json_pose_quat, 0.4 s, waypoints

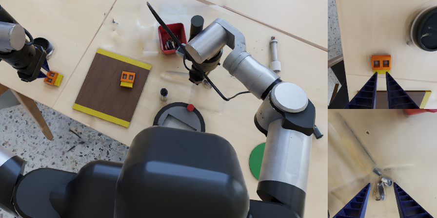R 442 -94 14, 0 1 -100, 87 -49 0, 50. L 364 457 57, 0 0 -100, 99 -16 0, 19. Camera 92 -1 983, 21 3 -98, 14 -99 0
{"right": {"position": [0.442, -0.094, 0.014], "rotation": [0.002, -0.864, -0.504, -0.002], "gripper": 0.050}, "left": {"position": [0.364, 0.457, 0.057], "rotation": [0.001, 0.763, 0.646, -0.001], "gripper": 0.019}}

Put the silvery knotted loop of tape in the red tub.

{"right": {"position": [0.442, -0.094, 0.012], "rotation": [0.000, -0.864, -0.503, -0.001], "gripper": 0.048}, "left": {"position": [0.364, 0.457, 0.058], "gripper": 0.018}}
